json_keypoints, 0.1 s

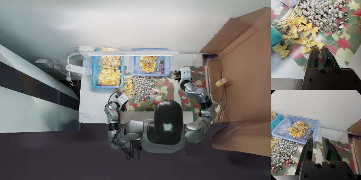R 353 -93 183, 82 26 -51, 30 -95 -1, 22. L 184 209 10, 50 -50 -71, -71 -70 0, 10. Camera 2 133 1129, 22 2 -98, 8 -100 0
{"right": {"points": [254.5, -124.4, 244.3, 346.6, -72.7, 183.4, 359.3, -113.2, 183.2]}, "left": {"points": [124.4, 268.7, 94.8, 173.6, 198.1, 9.8, 194.9, 219.1, 10.0]}}

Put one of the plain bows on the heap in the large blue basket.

{"right": {"points": [254.6, -124.3, 244.2, 346.8, -73.2, 183.3, 359.3, -112.9, 183.1]}, "left": {"points": [122.9, 269.8, 101.9, 175.5, 202.4, 16.9, 191.4, 218.6, 16.9]}}
